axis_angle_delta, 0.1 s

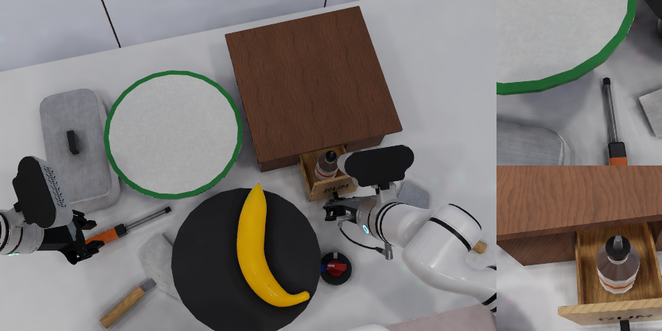R 339 -187 34, 42 13 -90, -1 -99 -14, 10. L 384 213 55, 8 -43 -90, -98 -19 0, 29. Camera 109 27 1024, 32 -8 -94, -25 -97 0

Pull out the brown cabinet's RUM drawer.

right position: -1.5 0.0 0.1; rotation: -0.16 -0.99 0.03 0.3; gripper: 0.0
left position: 0.0 0.0 0.0; rotation: 0.01 -0.47 -0.88 0.1; gripper: 3.0
